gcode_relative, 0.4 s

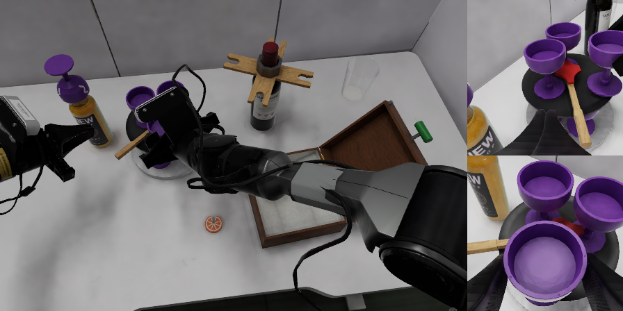R 398 85 162, 69 43 -58, 54 -84 1, 56. L 402 228 173, 59 -71 -40, -79 -61 -9, 0. Camera 17 1 694, 51 -5 -86, -10 -99 0

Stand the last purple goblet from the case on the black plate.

T1 G91 G1 X1.4 Y0.7 Z-2.3 A0.2 B0.5 C0.0 S44.6
